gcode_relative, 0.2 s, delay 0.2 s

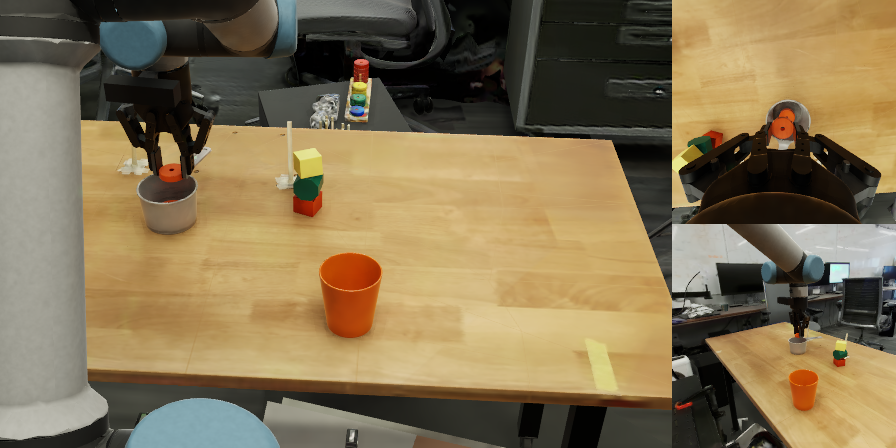R 616 206 100, -1 0 -100, 7 100 0, 33. Camera -432 -143 757, 81 9 -58, 11 -99 0

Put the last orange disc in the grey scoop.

G91 G1 X0.4 Y-0.1 Z-0.2 A0.0 B0.0 C0.0 S0.3
